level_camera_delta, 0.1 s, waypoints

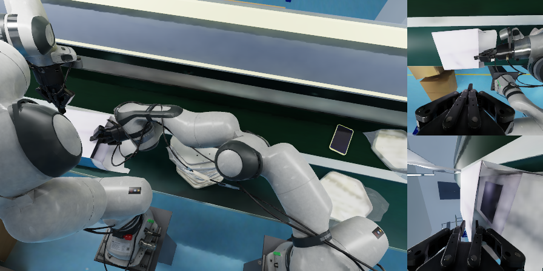R -463 883 502, -92 38 -6, 38 92 2, 31. L -488 658 492, -8 94 -33, 97 0 -24, 0. Camera 1003, 0 86 51, 100 0 0

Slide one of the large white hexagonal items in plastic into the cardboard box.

R560470490500501499501 L499500500500500501500
